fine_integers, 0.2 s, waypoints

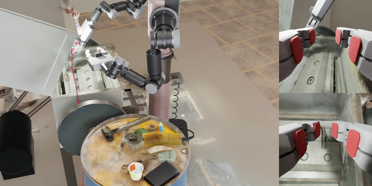R 626 -89 98, 55 16 -82, 29 -96 0, 33. L 451 26 195, 40 -90 -17, -91 -41 0, 57. Base. Head 14 58. Camera 63 1994 1378, 3 -79 -61, -100 -4 0
62626,-8851,9842,-28874,-4275,-9089,3261,45097,2623,19534,16598,-10763,14003,5676,0,0,0,2448,10127

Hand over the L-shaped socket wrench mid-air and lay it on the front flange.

62277,-8655,8583,-28822,-4257,-9157,3213,45096,2632,19519,16600,-10767,14002,5669,-15,2,-1,2440,10138
